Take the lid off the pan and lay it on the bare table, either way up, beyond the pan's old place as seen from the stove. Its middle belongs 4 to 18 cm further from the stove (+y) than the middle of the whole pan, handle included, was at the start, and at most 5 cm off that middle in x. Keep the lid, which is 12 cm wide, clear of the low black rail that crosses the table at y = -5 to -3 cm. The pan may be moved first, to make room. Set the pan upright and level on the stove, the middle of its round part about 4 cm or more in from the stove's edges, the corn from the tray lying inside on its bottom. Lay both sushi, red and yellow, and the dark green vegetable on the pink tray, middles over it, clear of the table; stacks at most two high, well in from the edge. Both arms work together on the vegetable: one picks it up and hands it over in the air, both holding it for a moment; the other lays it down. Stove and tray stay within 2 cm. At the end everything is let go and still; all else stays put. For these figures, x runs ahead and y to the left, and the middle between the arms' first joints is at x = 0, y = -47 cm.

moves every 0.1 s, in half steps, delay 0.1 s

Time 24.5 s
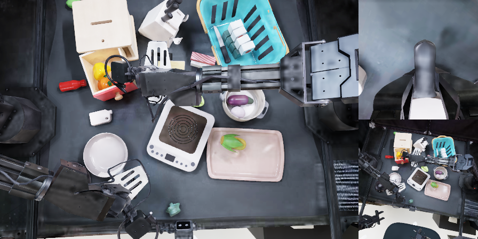C583 R490662307506588546496547412038 L463667226499600501419500441019

R511456455497498505490 L506466501499508498490
R512464462 L508468502497508495490
R512466470 L507472504497506495490
R509468473 L508474502499506498490
R508470475 L506476501
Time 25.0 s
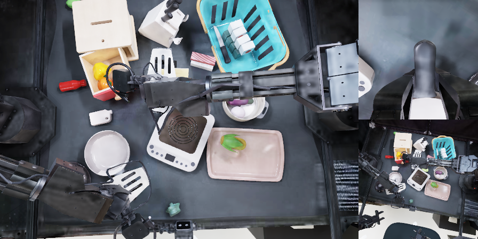C583 R492657300505589545496545411037 L464663227499600501415500447019

R506470475497498503490 L506476501499504498490
R504470474497498505490 L506480501499504498490
R506472475 L506478501499504496490
R505476479 L504482501
R500478482 L502482500
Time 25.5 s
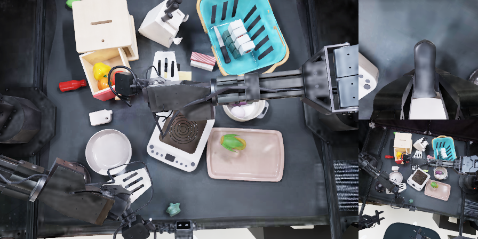C583 R494655297505590544496544411037 L465661227499600501414500449019

R499480487 L502484500
R499480489 L500486500
R499480489 L500486500
R499480489 L502486500
R499480489 L500486500
R497480489 L502486500
R497480487 L502486500
R497480489 L502486500
R497480489 L502486500
R498482491 L502486500
R498486493 L502490500
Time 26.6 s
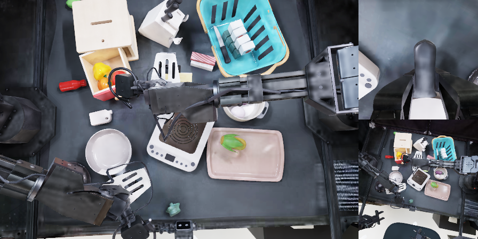C583 R494655296504590544496544410037 L465660227500600501414500450019

R498486493 L500494500
R500488494
R498486493
R498486493
R498486493
R498488493
R498488493
R498486493
R498488493
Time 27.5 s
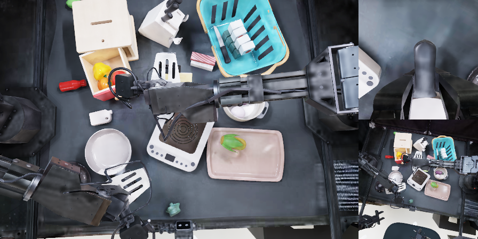C583 R494654296504590544496544410037 L465659227500600501414501450019

R498490493
R499494496
hold
hold
hold
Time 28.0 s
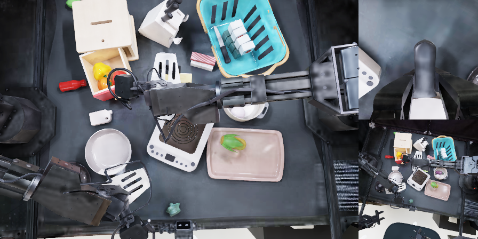C583 R494653295503590544496544410037 L465659227500600501414501450019

hold
R511490474498500500490
R523482448496500499490
R540478432494498499490
R550482430494498499490
R555482435
R538490462
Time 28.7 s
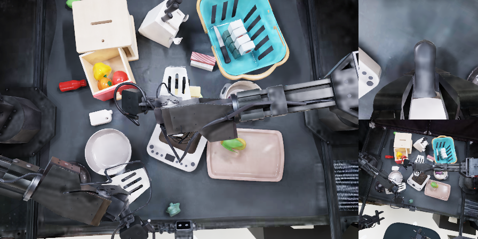C583 R500648284502591541496541409037 L465659227501600501414501450019

R542494463496500499490
R553498460
R562494449494500499490
R545498460
R546502462497498497490
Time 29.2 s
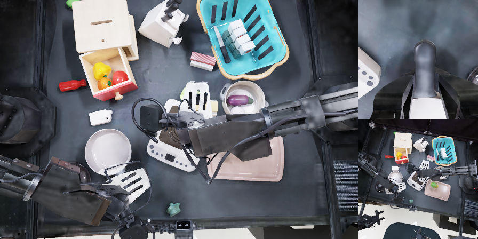C583 R511645274501592538495538408037 L465659227501600501414501450019

R557504463497500497490
R567504453495500497490
R548506465
R549510467497498497490
R558514467
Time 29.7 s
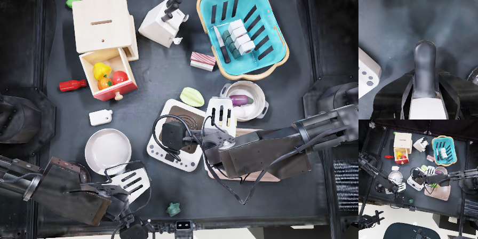C583 R522643266501594535496535406037 L465659227501600501414501450019

R570514458497500497490
R551514467
R552520472497500495490
R561528472497500495490
R573530464497500497490
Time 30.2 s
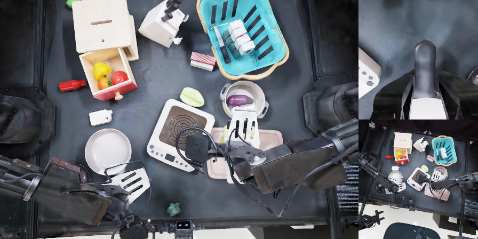C583 R533644259500595532495532405037 L465659227501600501414501450019

R554526474
R552536480497498495490
R557548485
R568558482497500495490
R549544483500498494490
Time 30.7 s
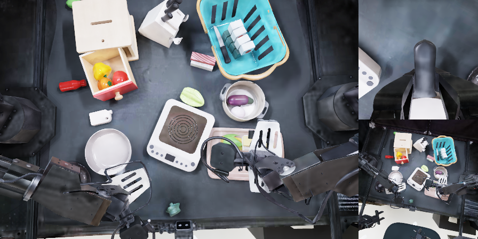C583 R546649253500596528495528404037 L465659227501600501414501450019

R540556496500498494490
R540572506499500496490
R539576508497500495490
R531578508
R520580509
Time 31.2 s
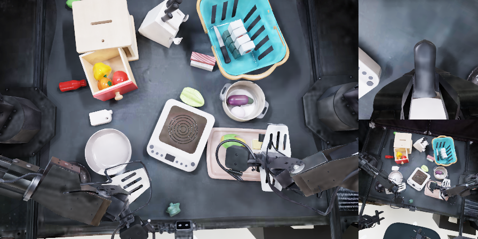C583 R554659252499597525495525403037 L465659227501600501414501450019

R516574510501500494490 L526490511500516500490
R512564509504500493490 L550480523500530500490
R510544509506500493514 L570482532500538502490
R510532509506500491510 L578494536501538502490
R510526511506500491509 L557502527501526502490
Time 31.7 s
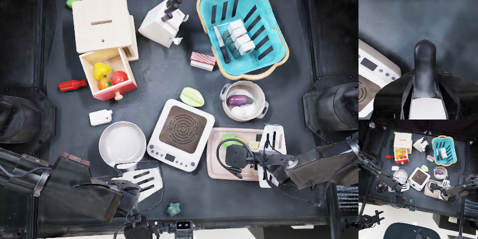C583 R555668252498597523495523403042 L473655231501600500406501467019

R510522509506500491500 L558504525500528502490
R512520509506500491500 L565508529500534502490
R510518509506500491500 L556508524500526502490
R511498507504500493500 L559514527501528502490
R510476502504500493500 L566518527501534502490
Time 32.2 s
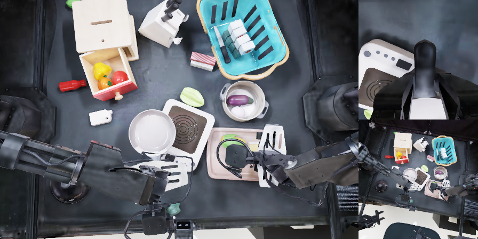C583 R555668252499597524495524403046 L486655237501600500401501490019

R504474499503500495500 L554518522501528502490
R497462503488506497514 L548528522500526500490
R495452511473514500514 L547540520500532500490
R484452533463524501508 L533546514500522502490
R477462550461526501500 L518544511500508500490
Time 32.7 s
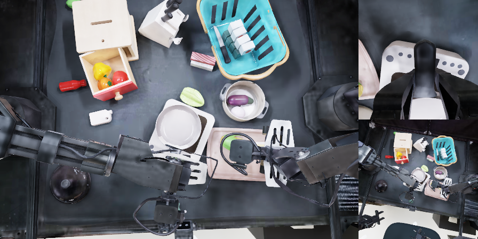C583 R556658253499599514491514401059 L497660241501600501401500514019

R486486540476518498500 L506528501500502500520
R495504519491510496500 L500518498500500502520
R504516501498502493500 L496512499501502504516
R506518500500500494500 L496514501
R506518501502498492500 L498510501
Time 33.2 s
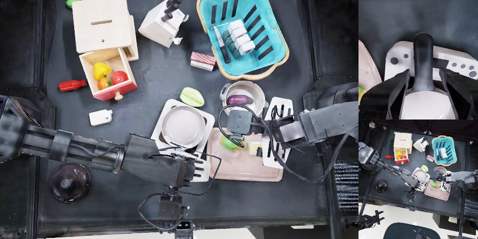C583 R553653258498600500481499402060 L499663242501600500401501516037

R506516501502498492500 L498510500
R503518503502498492500 L498510500
R503518503501498494500 L500506500
R505518503502500492500 L498506500
R504518501501500494500 L499482498
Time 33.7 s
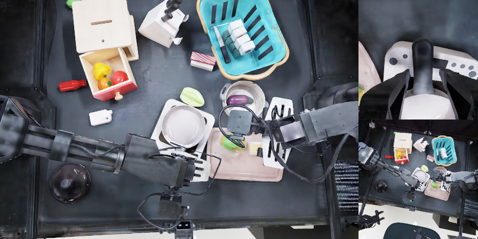C583 R553653258498600500481499402060 L498664242501600501401501516037

R504518501502500492500 L500460498
R503518503502498492500 L481444487500496500522
R505518503502500492500 L462436478499490498522
R503518503501500494500 L453438474499490498513
R503518503501500494500 L441454465500490498500
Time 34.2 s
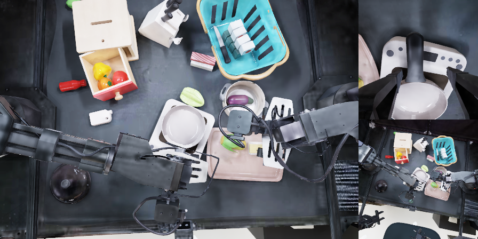C583 R553653258498600500481499402060 L495656241500600501401500512058

R503518503501498494500 L430468460500490500500
R505518503502500492500 L422472458500490500500
R505518503502500492500 L446482468500494500500
R505518503502500492500 L448486471500494500500
R505518503502500492500 L443490471500492502500
